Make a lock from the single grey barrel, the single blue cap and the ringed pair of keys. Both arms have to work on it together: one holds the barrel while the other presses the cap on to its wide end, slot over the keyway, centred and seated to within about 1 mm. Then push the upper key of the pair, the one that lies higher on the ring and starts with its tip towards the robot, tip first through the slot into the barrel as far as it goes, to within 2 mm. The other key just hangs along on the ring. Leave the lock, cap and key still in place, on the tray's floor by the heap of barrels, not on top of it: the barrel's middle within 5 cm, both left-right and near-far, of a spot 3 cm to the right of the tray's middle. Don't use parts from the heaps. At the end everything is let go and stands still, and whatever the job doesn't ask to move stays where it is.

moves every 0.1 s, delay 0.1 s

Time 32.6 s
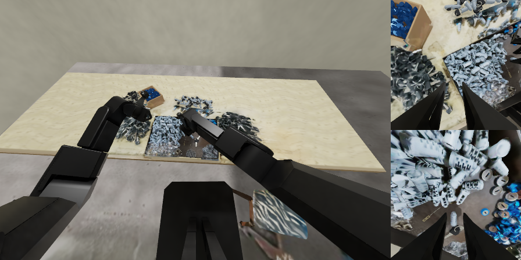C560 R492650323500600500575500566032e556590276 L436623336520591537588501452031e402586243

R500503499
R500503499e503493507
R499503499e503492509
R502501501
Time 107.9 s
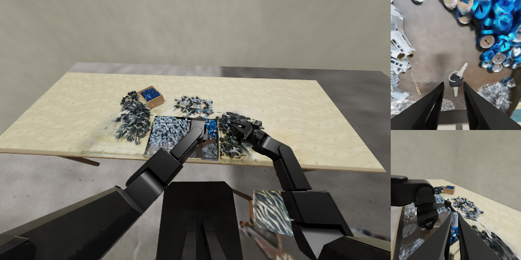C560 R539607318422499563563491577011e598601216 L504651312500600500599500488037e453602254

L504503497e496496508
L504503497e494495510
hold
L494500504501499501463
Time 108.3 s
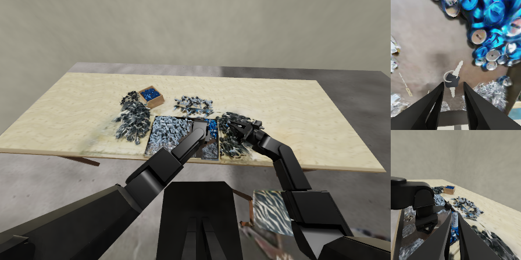C560 R539607318422499563563491577011e598601216 L507652311502600499599498487037e453602255

L497500501500500501463
L498500501500500501477
L498500501500500500478
L498500501500500500478
L498500501
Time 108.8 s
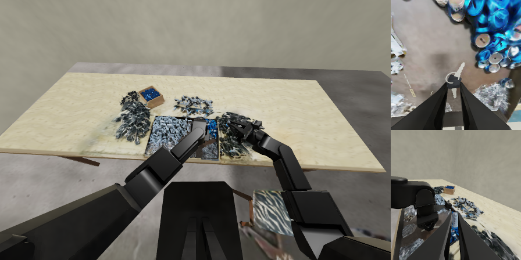C560 R539607318422499563563491577011e598601216 L506652312501600500599499487023e453601256

hold
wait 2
R495498500507498499490 L499494500503500500490
R489496500515495498490 L499489500506500500490
R484497500516493497490 L500485501508500494490
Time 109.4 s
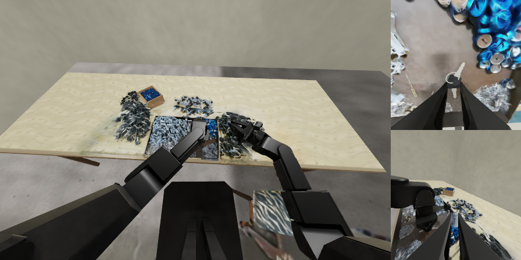C560 R539606317422494562562485577011e598601216 L505651312500600502599501488023e452601256

R482496502516492497490 L506481501509500488490e482501492
R484494504517493497490 L504480498507499484490e478502488
R484495503517493497490 L499478502509500484490
R484496502516493497490 L502477501508499481490
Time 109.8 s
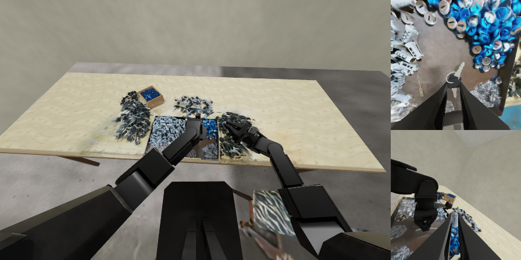C560 R533605316416482552554464576011e599600221 L504645315513598514599489488022e445601254

R484496503516493497490 L501477501507498481490
R484496504517493497490 L499477503508497482490
R483496504516493497490 L498477505508497482490e483502480
R484496503516493497490 L498479504505498481490e485501483
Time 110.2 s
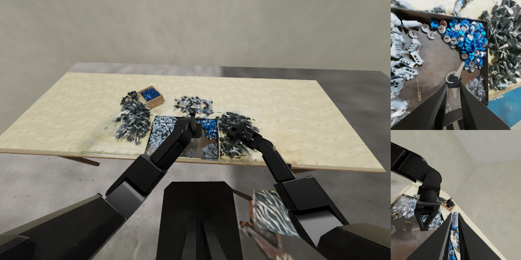C560 R527603315411472537546443568011e599600228 L505637318539588526592463487022e438603246

R483496503517493497490 L495479506504499482490
R483496503517493497490 L496479508501499481490
R482496503516493497490 L497480507499499482490
R481496503516493498490 L496482510499499482490
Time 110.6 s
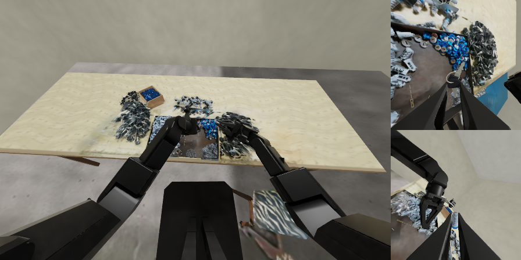C560 R522602315408469522538426555011e598599235 L504629321561575527579441484022e434603243

R479495503517492498490 L496483511499499482490
R480496503517492498490 L493487512497498483490
R481495503517493498490 L494486512497499483490
R480496503516493498490 L494485513498499483490
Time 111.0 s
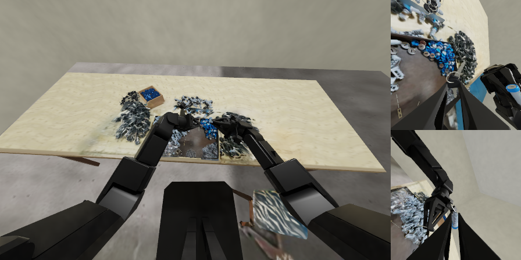C560 R517601314406467506533415540011e595599241 L504623323577559525563424485022e434603242

R480495502516493498490 L496483515498499482490
R480494503517493497490 L497481516498499482490
R481495503517493497490 L499481516498499482490
R481495503517493498490e496489532 L501481515498499481490
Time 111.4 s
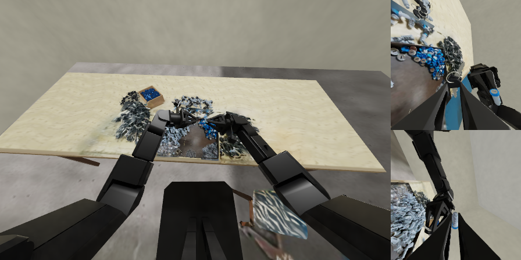C560 R512599313405470490528406521011e592598249 L502617328589539523543411486022e434603243

R480495503517493498490e497486534 L500481515498500481490
R487498502509494497490 L500482514498500481490
R496500504503498497490 L500481515498499481490
R499501502 L501482514498500481490
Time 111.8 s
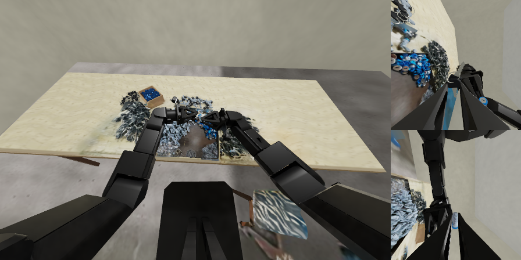C560 R506598313406473479527404506011e591595257 L502610332597515521518402487022e437603246

Re508490512 L501482514498500481490
Re510488514 L500482515497499481490e507496514
R501501502501498498490 L501481513497500481490e505495514
R500499503 L503488505498502486490
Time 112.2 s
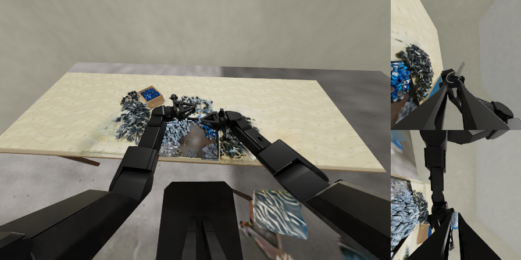C560 R506598313406474478525403506011e592593259 L501602337597488520490401489022e441602250

R498499502 L503490501498501487490
R498498501e507490510 L506493494499500491490
R498498500e509489511 L506495491500499496490e496502493
R502501499 L503495491e490500493
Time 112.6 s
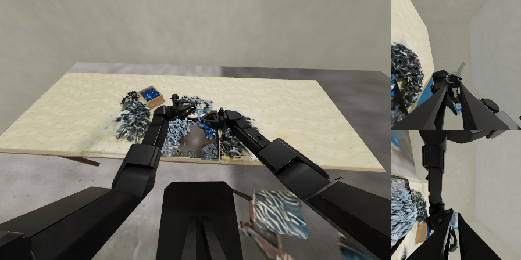C560 R505598314406473478526404506011e593592261 L501599338595475520477403491022e442602252

R503501501 L504500484
L503499487
L505498486
Re507491507 L504497487
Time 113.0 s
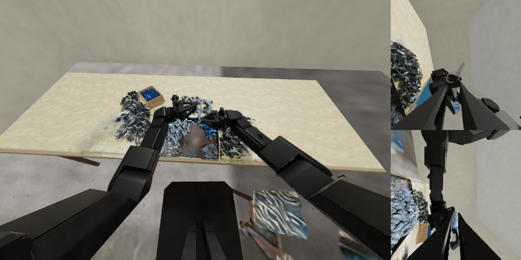C560 R505598314406474477525403505011e594591263 L502599335595475520477403490022e439602250

Re508490508 L504498486e494502490
R502501500 L503498489e493500493
L502499491
L502497495
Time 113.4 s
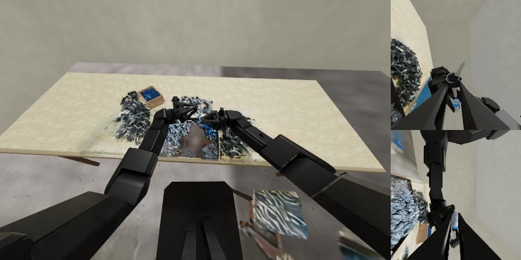C560 R506598314406474477525403506011e596589265 L502599333595476520477403491022e437602248

L503497494
L503497495
L503497495
L503498496
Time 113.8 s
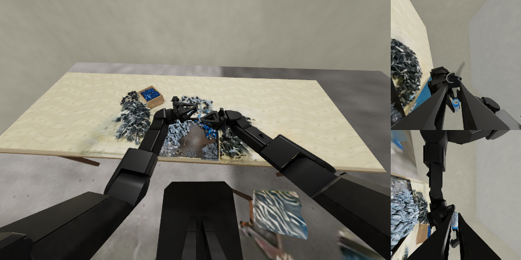C560 R505598314406474477525403506011e596589265 L503599333595476519477403491022e437602248

L502499497
L501499498
hold
hold
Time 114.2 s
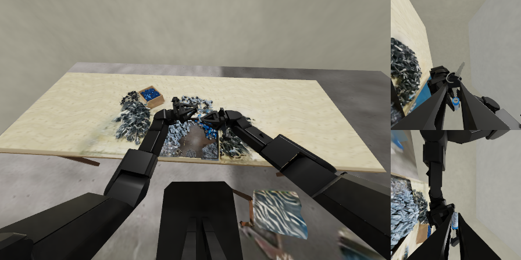C560 R506598314406474477525403506011e596589265 L503599332595475519477403490022e437603247

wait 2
L502499498500501496490
L503499495501501493490
L505502495501501493490
L504506495500501492490
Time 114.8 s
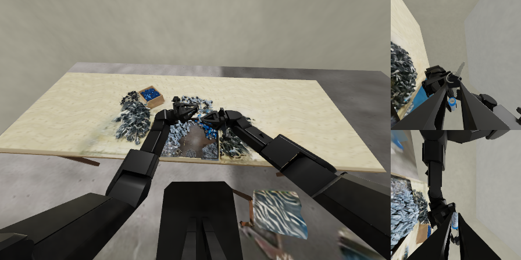C560 R506598314406474477525403506011e596589265 L504596329593467516469406487022e439603247

L500507500499499496490
L498506503
L496504503
L496503503
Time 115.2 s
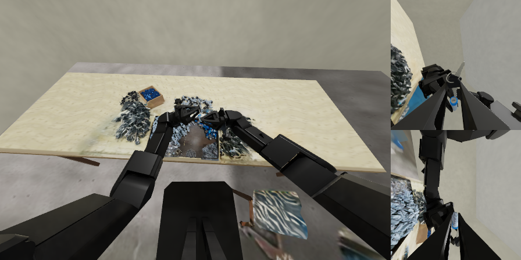C560 R506598314406474477525403506011e596589265 L505597329592463515465407487022e442604246

L496503503
L496503503
L497503502
L499502501
hold
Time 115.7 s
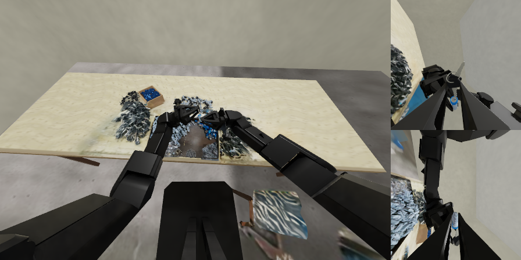C560 R506598314406474477525403506011e596589265 L504597329592463516465407487022e442604246

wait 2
L499502501
L498503501
L498502502
L499499502
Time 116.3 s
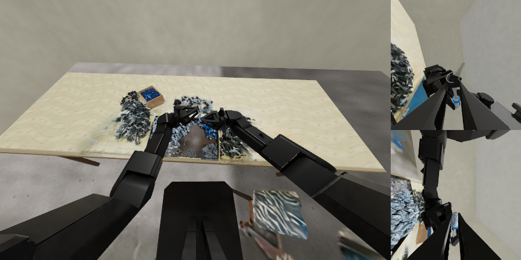C560 R506598314406474477525403506011e596589265 L504599329592464517465407488022e442604246

L499497501
L500497501
L499497501
L499497501
L500497501
L500498501
L500498501
hold
L500499500
hold
L500498499
L500498499
L500498498
L501497497
L502496495
L502497494
L501499494
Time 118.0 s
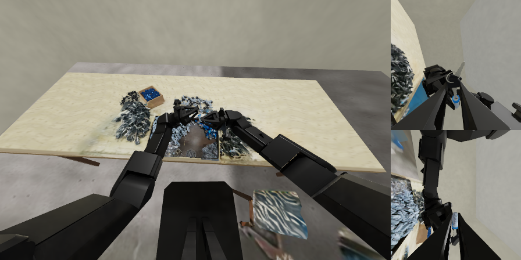C560 R506598314406474477525403506011e596589265 L504598329592463517465407487022e442604246

L501500496
L501499497
L501498497
L501498497
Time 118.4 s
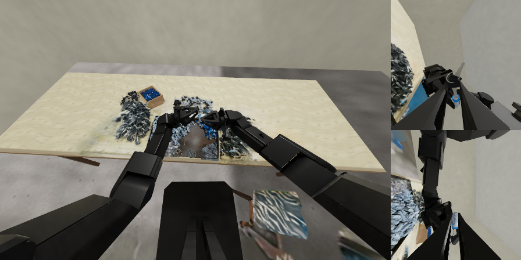C560 R506598314406474477525403506011e596589265 L504598329591463517465407487022e442604245

L501499497
L501500498
hold
hold
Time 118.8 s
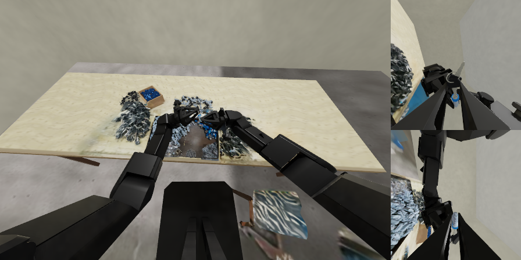C560 R506598314406474477525403506011e596589265 L504598328591463517465407487022e442604245

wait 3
L500500498
L501500496
L501500495
L501500495
L501500497
L500500498
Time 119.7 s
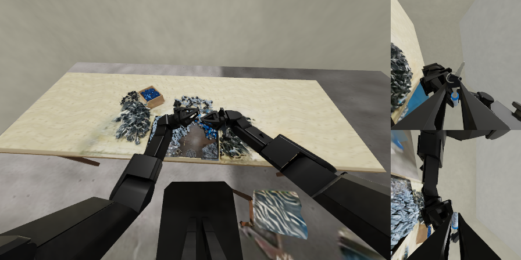C560 R506598314406474477525403506011e596589265 L504598327591463518465407487022e442605244

hold
hold
L501500496
L501500493
L502500491
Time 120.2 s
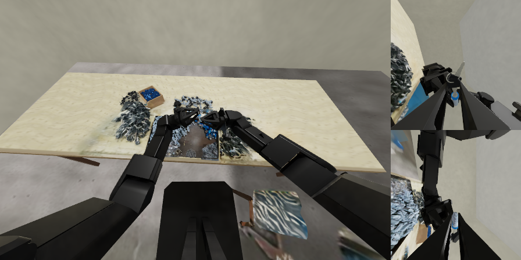C560 R506598314406474477525403506011e596589265 L504598326591463518465407487022e442605243

L502500491
L501500495
L501500495
L501500493
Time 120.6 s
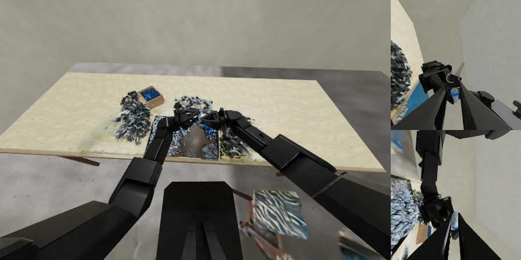C560 R506598314406474477525403506011e596589265 L505598324591463518465407487022e442605240

L501500494
L501500494
L502500492
L502500493
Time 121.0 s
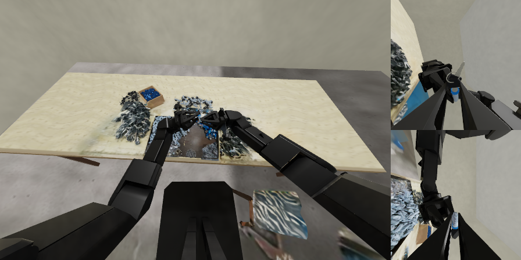C560 R505598313406474477525403506011e596589265 L505598322591463518465407488022e441606239

L503500494
R500499502 L503500495
R501499502 L503500495
R501499502 L503500495
R501499502 L503500495
R501499502 L503500495
R501499502 L503500495
R501499502 L503500495
R501500502500501500507 L503500498
R501500502 L503501500
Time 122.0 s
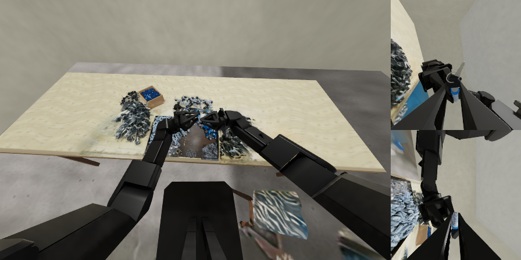C560 R505598313406474476525403506011e596589265 L505598322591463519465407487022e441606238

R501500502499501499514 L502501500
R501500502499501499508 L503500500
L502500502
L502500502
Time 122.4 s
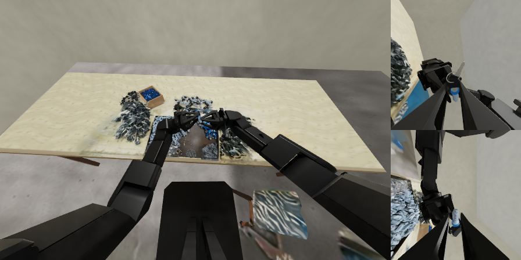C560 R505598314406475478525403506021e596589265 L505598321592463517465407487022e441606238

L502500502
L502500502
L501500502
R500499501501500500512
R500499500500500500512
